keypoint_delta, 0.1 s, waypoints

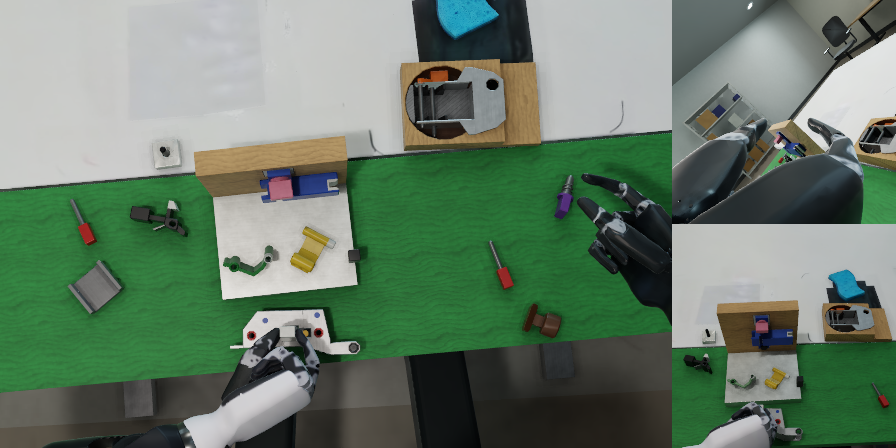R 265 981 161, -85 -12 51, 29 72 64, 39, tips 6 93 173, 8 149 188, -6 94 121, -25 98 124, -43 98 120. L -54 1120 15, 6 50 86, 100 -3 -5, 16, tips 4 118 162, 5 161 167, 14 113 108, 34 116 106, 51 119 104. Camera 1218, 0 99 13, 100 0 0

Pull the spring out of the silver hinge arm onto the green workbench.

R500500500499495497502505503t500501500i500498500l500500500 L493473516471512495504515489t500499500i500500500
